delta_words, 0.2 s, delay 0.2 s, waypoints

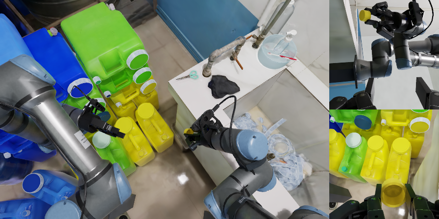R 84 799 199, -46 83 32, 69 10 72, 32. L -188 780 193, 92 -17 -36, -16 -98 6, 55. Camera 877, -2 94 35, 100 2 0

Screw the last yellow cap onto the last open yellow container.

R left 140 up 20 near 20 tipaway 22 ccw 14 tipleft 26 close 32 L away 1 tipleft 1 open 1
